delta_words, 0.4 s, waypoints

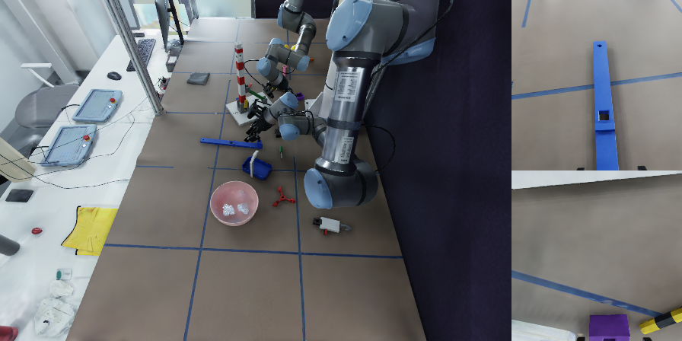R 206 969 1244, 59 77 26, -40 0 92, 53. L -55 941 878, -61 79 8, 15 2 99, 48. Camera 1016, -1 82 58, 100 2 0

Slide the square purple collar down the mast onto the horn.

R right 12 down 15 away 4 tipaway 0 open 1 L right 0 tipaway 0 open 1
